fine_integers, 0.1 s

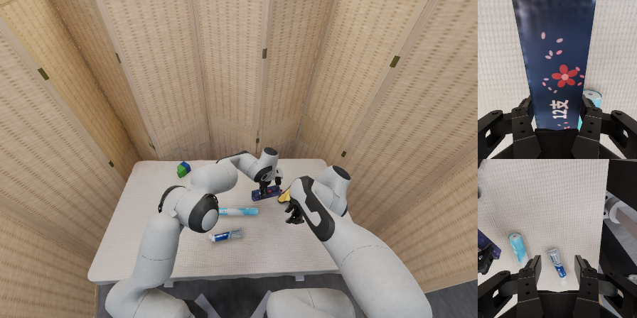R 343 -253 281, 1 38 -93, -100 8 2, 42. L 575 -159 112, -5 7 -100, -100 -4 5, 51. Camera -84 -50 1098, 69 2 -73, 1 -100 -2
34341,-25278,28082,-19261,20959,3986,4209,57453,-15904,11186,-22506,21659,1269,5143

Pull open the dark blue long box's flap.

36590,-25203,26993,-18000,19918,5540,4171,53914,-15667,11640,-23577,23453,-914,1130
